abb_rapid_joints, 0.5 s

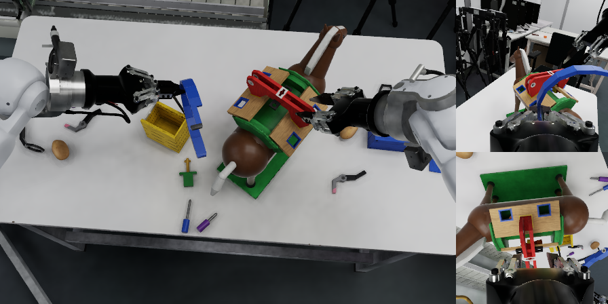R joints 95 54 -139 94 -66 18 37, 568 -176 313, 42 53 -74, -76 65 4, 41. L joints -31 -37 56 -82 -80 29 47, 596 61 312, 25 -88 -41, -93 -34 17, 6. Camera 184 -41 1081, 35 1 -94, 4 -100 0
T_ROB_R: MoveAbsJ [94.8,54.2,-138.7,94.3,-66.1,18.0,37.3], vmax, fine, tool0;
T_ROB_R: g_MoveTo 40.8;
T_ROB_L: MoveAbsJ [-31.1,-36.9,56.2,-81.8,-80.3,28.7,46.8], vmax, fine, tool0;
T_ROB_L: g_MoveTo 5.8;

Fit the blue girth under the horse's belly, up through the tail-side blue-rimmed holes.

T_ROB_R: MoveAbsJ [96.5,52.4,-138.4,97.6,-59.6,19.7,33.2], vmax, fine, tool0;
T_ROB_R: g_MoveTo 41.4;
T_ROB_L: MoveAbsJ [-31.6,-36.1,59.1,-82.7,-88.6,27.2,43.5], vmax, fine, tool0;
T_ROB_L: g_MoveTo 0.0;
